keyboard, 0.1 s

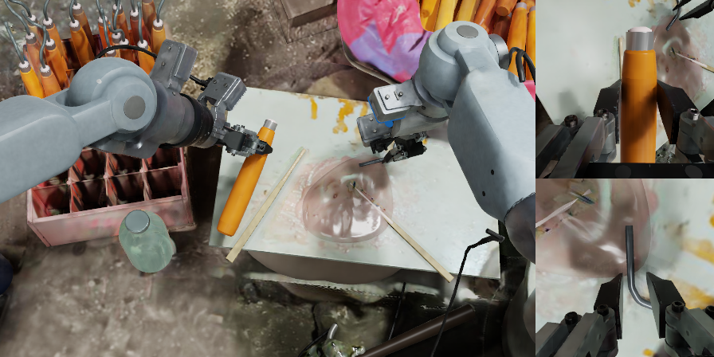R 194 984 524, -15 98 9, -29 -13 95, 20. L -10 877 481, 56 79 23, 76 -39 -53, 27. Camera 1203, 0 90 44, 100 0 0

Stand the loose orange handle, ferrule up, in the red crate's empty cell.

R> f1 x1 L> x27
